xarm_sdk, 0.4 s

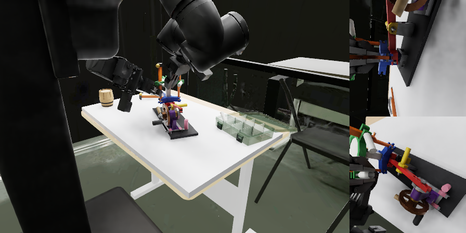R 265 -5 167, -7 52 -85, -99 -13 1, 14. L 255 64 116, 83 13 -54, -16 99 -1, 8. Camera -279 -695 402, 59 71 -40, 77 -64 0
right.set_servo_cartesian([265.1, -5.3, 166.6, 179.6, 31.5, -82.9])
right.set_gripper_position(111)
left.set_servo_cartesian([254.7, 63.6, 116.1, -179.1, 57.5, -170.2])
left.set_gripper_position(63)

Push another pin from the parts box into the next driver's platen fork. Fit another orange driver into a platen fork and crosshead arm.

right.set_servo_cartesian([265.7, -2.7, 167.6, 180.0, 31.5, -82.7])
right.set_gripper_position(0)
left.set_servo_cartesian([254.8, 63.6, 116.1, -179.0, 57.5, -170.2])
left.set_gripper_position(0)
